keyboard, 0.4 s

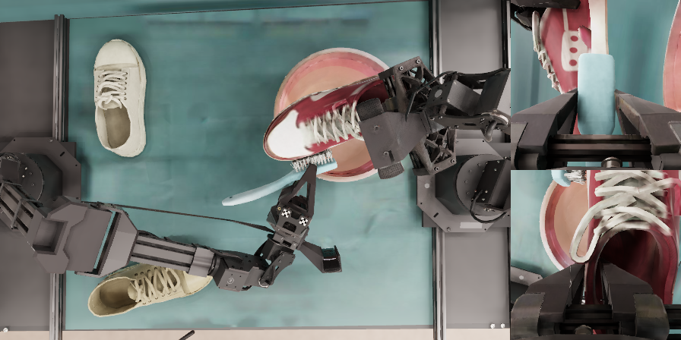R 201 584 90, -25 97 2, -37 -11 92, 11. L 99 645 20, 42 -21 88, 11 98 18, 30. Camera 854, 0 100 3, 100 0 0

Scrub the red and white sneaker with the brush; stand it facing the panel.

R> x11 L> a21 f2 s4 e5 j1 x30
